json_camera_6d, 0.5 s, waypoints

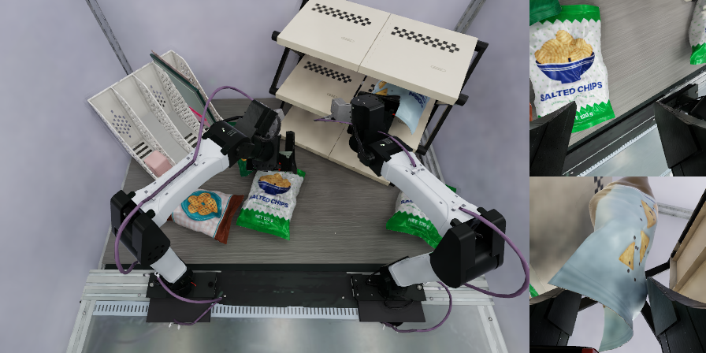R 345 -181 780, 45 -61 66, 5 -72 -70, 73. L 45 -22 792, 53 9 84, 84 3 -54, 86. Camera 914, -2 -49 -87
{"right": {"position": [0.345, -0.181, 0.780], "rotation": [-0.892, -0.349, 0.288, 0.055, -0.715, -0.697], "gripper": 0.073}, "left": {"position": [0.045, -0.022, 0.792], "rotation": [0.073, -0.995, 0.062, 0.843, 0.028, -0.536], "gripper": 0.086}}

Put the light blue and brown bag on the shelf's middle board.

{"right": {"position": [0.337, -0.186, 0.787], "rotation": [-0.913, -0.329, 0.242, 0.069, -0.709, -0.702], "gripper": 0.086}, "left": {"position": [0.045, -0.022, 0.791], "rotation": [0.073, -0.995, 0.062, 0.843, 0.029, -0.537], "gripper": 0.086}}
